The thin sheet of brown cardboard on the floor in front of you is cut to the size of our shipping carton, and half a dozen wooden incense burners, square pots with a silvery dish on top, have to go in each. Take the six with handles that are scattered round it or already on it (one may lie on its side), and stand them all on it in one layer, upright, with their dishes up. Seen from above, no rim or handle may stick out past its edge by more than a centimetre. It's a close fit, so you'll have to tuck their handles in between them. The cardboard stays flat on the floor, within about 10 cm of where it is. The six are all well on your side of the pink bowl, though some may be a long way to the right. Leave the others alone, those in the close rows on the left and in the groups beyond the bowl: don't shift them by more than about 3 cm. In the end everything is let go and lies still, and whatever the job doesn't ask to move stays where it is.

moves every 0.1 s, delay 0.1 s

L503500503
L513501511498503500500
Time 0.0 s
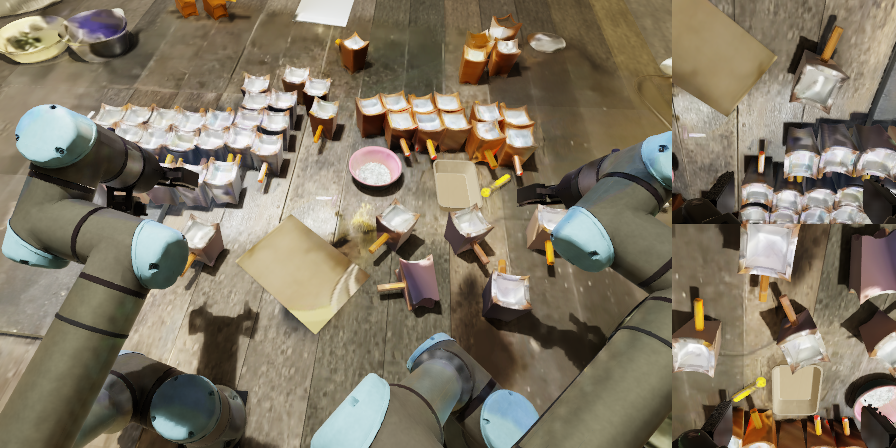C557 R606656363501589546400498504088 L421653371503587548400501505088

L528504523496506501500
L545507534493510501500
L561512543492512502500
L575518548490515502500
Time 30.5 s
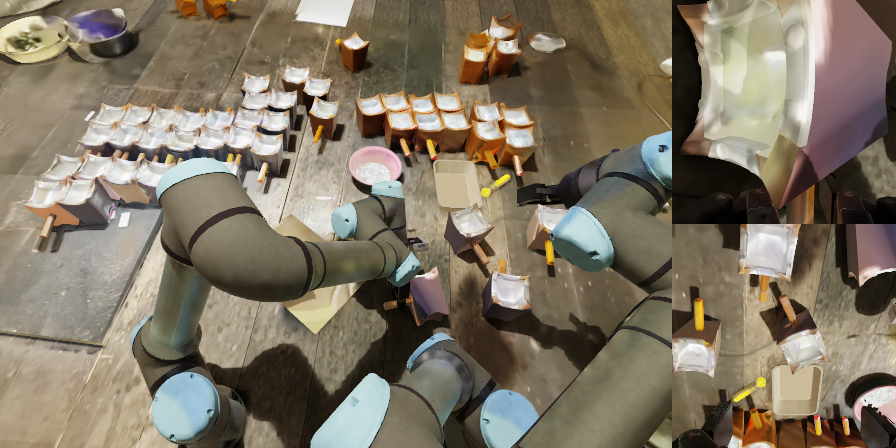C557 R606656363501589546400498504087 L546745344516577438518436425034

L500502499
L500501499500500501492
L500500499500500501492
L500500499500500500466
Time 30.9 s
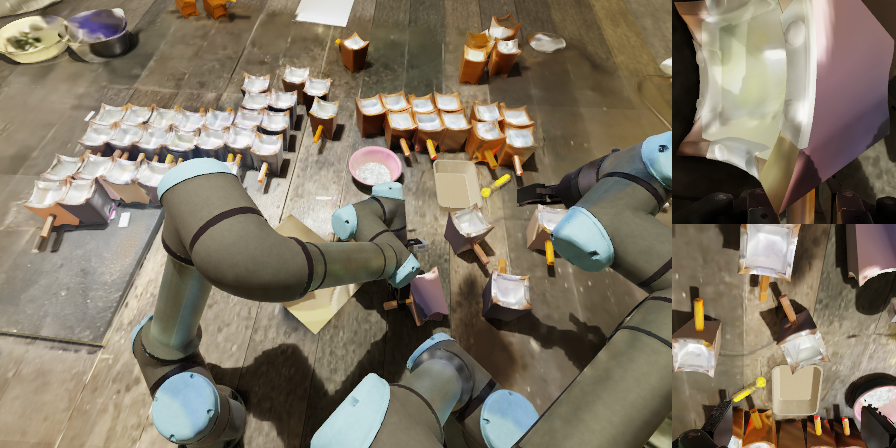C557 R606656363501589546400498504087 L546746343515577438519436425026

L500500500500500500473
L500499500500500500476
L500498500500500500486
L500499500500500500486
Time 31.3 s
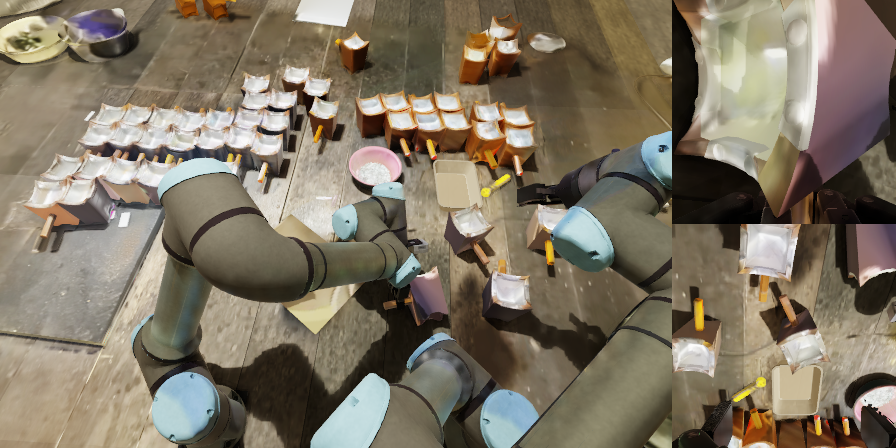C557 R606656363501589546400498504087 L546746343515577438519436425014

L501499500500500500486
L500495500
L500493500
L500494500
L501497500
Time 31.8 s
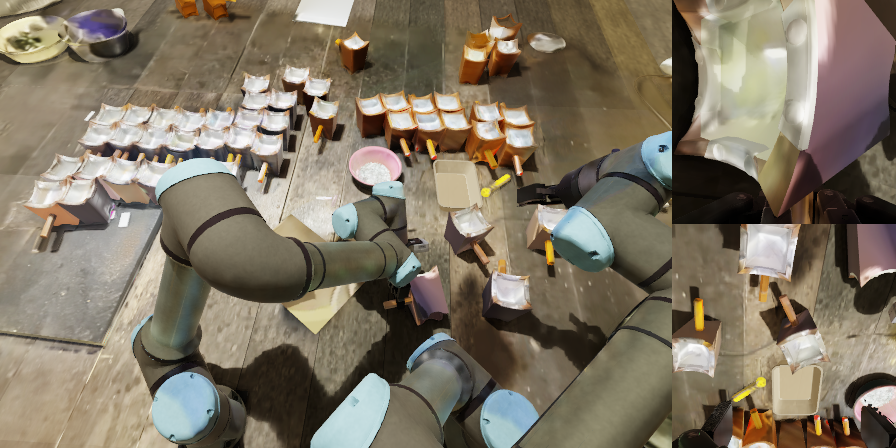C557 R606656363501589546400498504087 L546744343515577438519436425014

hold
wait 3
L498497503503497500490
L495495506506495501490
L492494510510492502490
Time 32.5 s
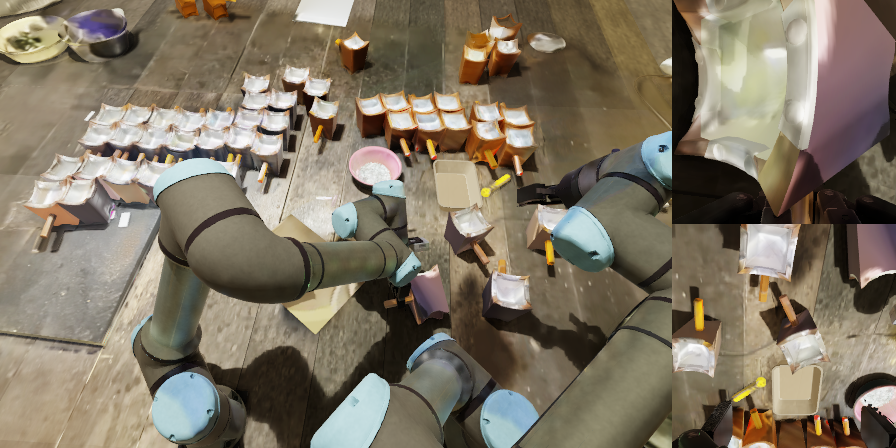C557 R606656363501589546400498504087 L545743344517579441521439424014

L491495511511491503490
L490496512511491503490
L493497508507494502490
L493498509506495503490
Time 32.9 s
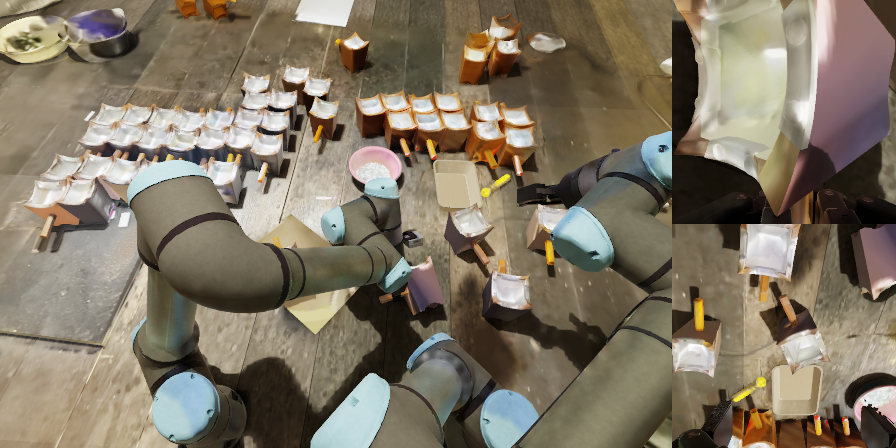C557 R606656363501589546400498504087 L542741348519586453532450420014

L493497510507494503490
L490497513509492504490
L491497511508493503490
L492498511507494503490
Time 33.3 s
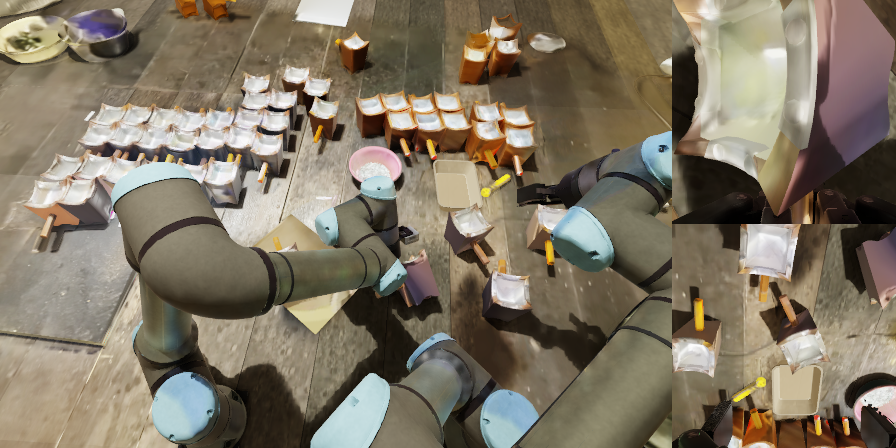C557 R606656363501589546400498504087 L539740352518591463540459418014

L492498510506494503490
L492498510506494503490
L493498509506494503490
L494498509506495503490
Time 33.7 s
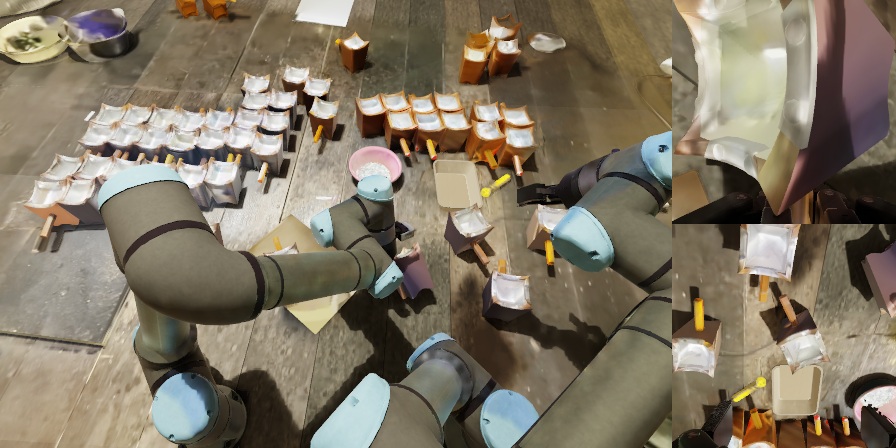C557 R606656363501589546400498504087 L536739355517594471548467419014

L496499506504497502490
L496499505503497502490
L496500505504496502490
L495499506505495503490
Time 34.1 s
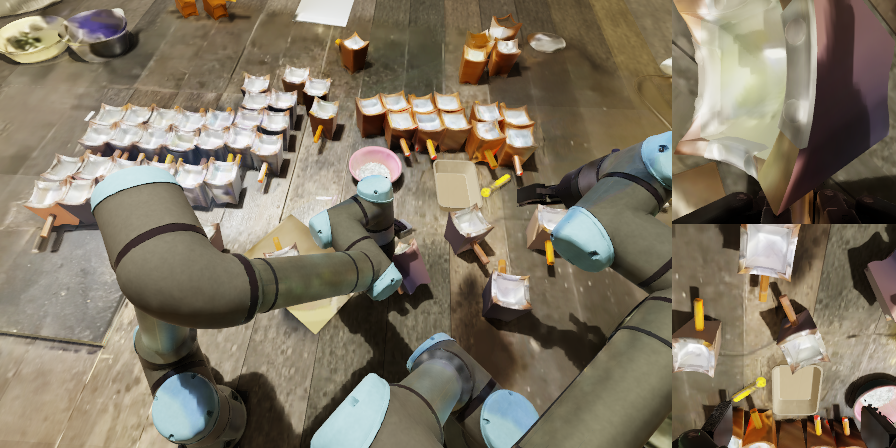C557 R606656363501589546400498504087 L535738358515596477553472420014

L496499505505496503490
L496499505504496503490
L496500504503497503490
L496500504503497502490
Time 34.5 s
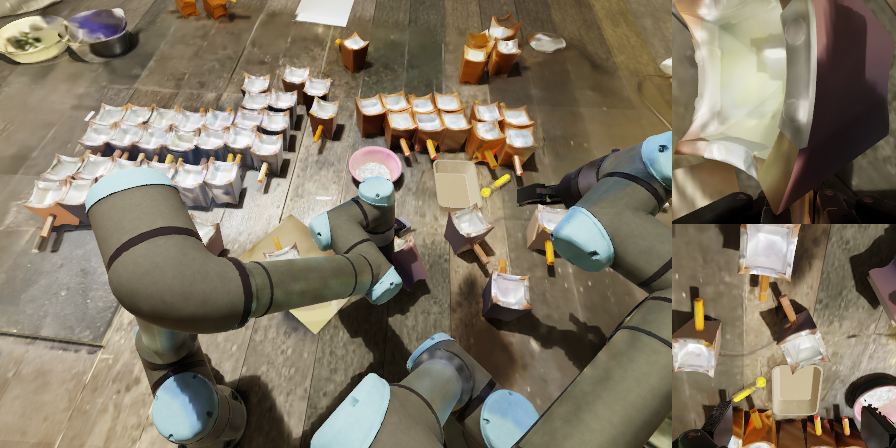C557 R606656363501589546400498504087 L533738360513598483558479421014

L498500502
L498499502502498501490
L498500502502498502490
L497500503502497502490
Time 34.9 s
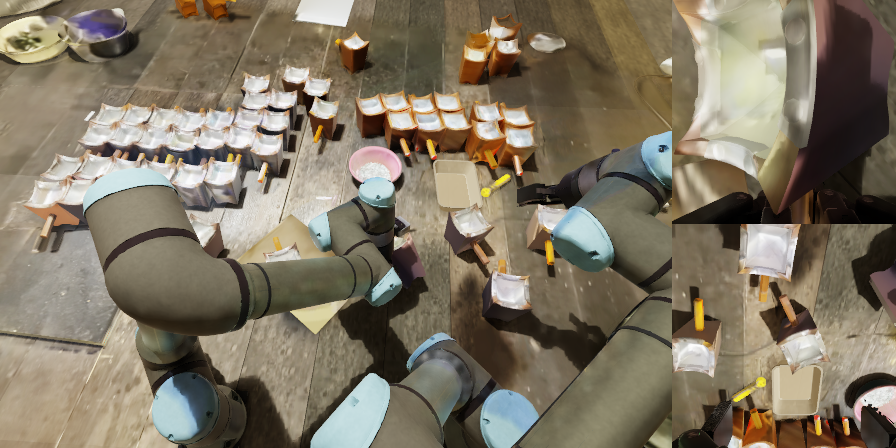C557 R606656363501589546400498504087 L532737360511598486560482422014

L498500503502498502490
L498500503502498502490
L498500503502498502490
L499499502502498501490
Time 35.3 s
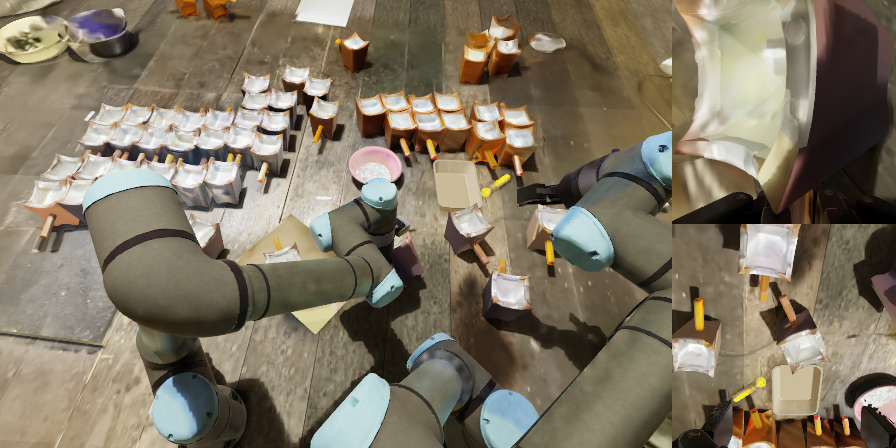C557 R606656363501589546400498504087 L532737361509599489563486423014

L499499502502498501490
L499500502502498501490
L498501503502498502490
L498500502502498502490
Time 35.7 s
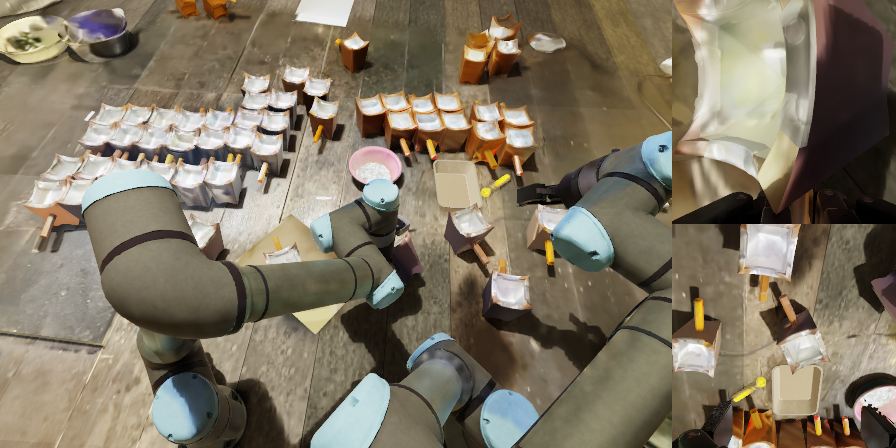C557 R606656363501589546400498504087 L531737362508599491565488425014

L498500502502498502490
L498499502
L498500502501498501490
hold
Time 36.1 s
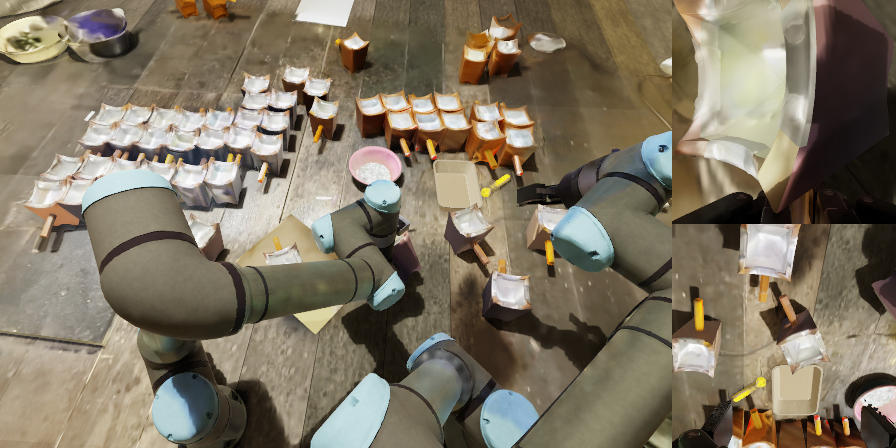C557 R606656363501589546400498504087 L531737363506600493566491426014

hold
hold
hold
L495498503502497502490
L490496506504494503490
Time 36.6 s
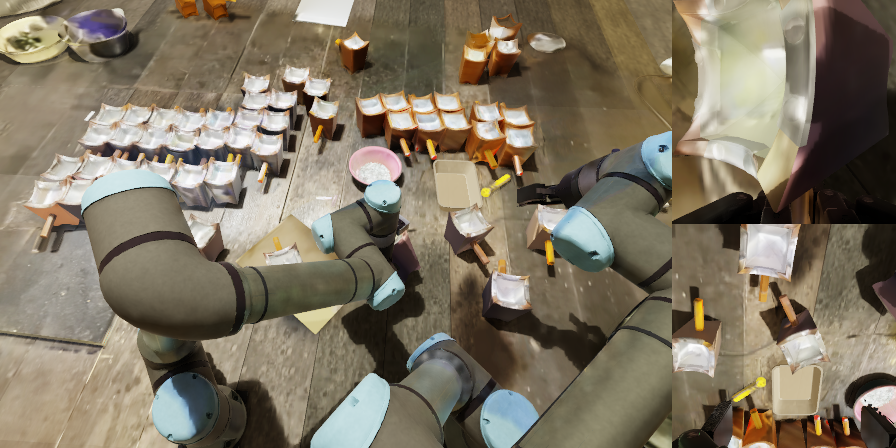C557 R606656363501589546400498504087 L530737363505600494568492427014

L488495507504493503490
L487497506504492504490
L487497506504491505490
L485497507505490506490
